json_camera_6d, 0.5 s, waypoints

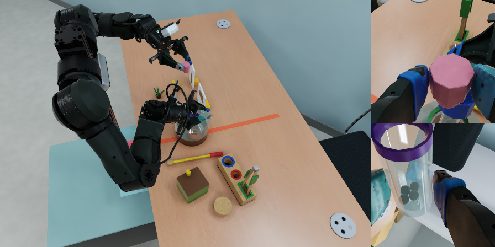R 65 -32 886, 84 1 54, 31 -82 -48, 26. L -2 -191 849, 69 70 -17, -70 59 -41, 26. Camera 922, 0 -57 -82
{"right": {"position": [0.065, -0.032, 0.886], "rotation": [-0.440, -0.570, 0.694, 0.310, -0.822, -0.478], "gripper": 0.026}, "left": {"position": [-0.002, -0.191, 0.849], "rotation": [0.189, -0.401, -0.896, -0.700, 0.585, -0.410], "gripper": 0.026}}

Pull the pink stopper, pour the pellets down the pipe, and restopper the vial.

{"right": {"position": [0.064, -0.040, 0.881], "rotation": [-0.397, -0.425, 0.813, 0.182, -0.905, -0.385], "gripper": 0.000}, "left": {"position": [-0.002, -0.191, 0.849], "rotation": [0.189, -0.400, -0.897, -0.699, 0.587, -0.409], "gripper": 0.000}}
